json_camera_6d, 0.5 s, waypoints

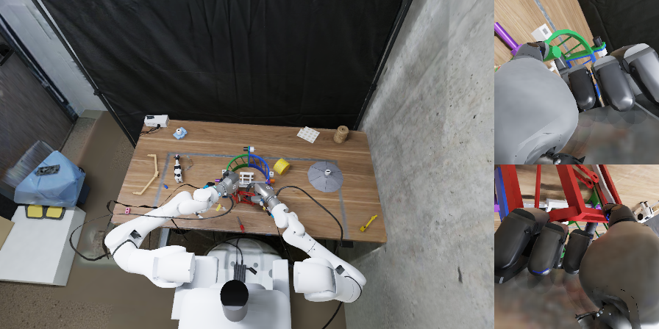R -1 150 1360, -52 35 78, -17 85 -50, 15, tips -69 -151 228, -67 -173 228, -31 -138 134, -12 -143 127, 7 -146 125. L -111 69 1350, -38 -43 82, 91 -36 23, 11, tips -48 160 217, -49 181 218, -18 147 127, 0 153 117, 17 159 112. Camera 1378, 1 -51 -86
{"right": {"position": [-0.001, 0.150, 1.360], "rotation": [0.840, 0.390, 0.378, -0.172, 0.851, -0.496], "gripper": 0.015, "thumb": [-0.069, -0.151, 0.228], "index": [-0.067, -0.173, 0.228], "middle": [-0.031, -0.138, 0.134], "ring": [-0.012, -0.143, 0.127], "little": [0.007, -0.146, 0.125]}, "left": {"position": [-0.111, 0.069, 1.350], "rotation": [-0.197, -0.830, -0.522, 0.905, -0.358, 0.229], "gripper": 0.011, "thumb": [-0.048, 0.160, 0.217], "index": [-0.049, 0.181, 0.218], "middle": [-0.018, 0.147, 0.127], "ring": [0.000, 0.153, 0.117], "little": [0.017, 0.159, 0.112]}}

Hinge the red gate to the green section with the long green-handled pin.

{"right": {"position": [-0.002, 0.151, 1.359], "rotation": [0.840, 0.388, 0.380, -0.169, 0.851, -0.497], "gripper": 0.000, "thumb": [-0.069, -0.150, 0.228], "index": [-0.067, -0.173, 0.228], "middle": [-0.031, -0.138, 0.134], "ring": [-0.012, -0.143, 0.127], "little": [0.007, -0.146, 0.125]}, "left": {"position": [-0.110, 0.073, 1.351], "rotation": [-0.189, -0.840, -0.509, 0.905, -0.350, 0.242], "gripper": 0.000, "thumb": [-0.048, 0.160, 0.217], "index": [-0.049, 0.181, 0.218], "middle": [-0.018, 0.147, 0.127], "ring": [0.000, 0.153, 0.117], "little": [0.017, 0.159, 0.112]}}
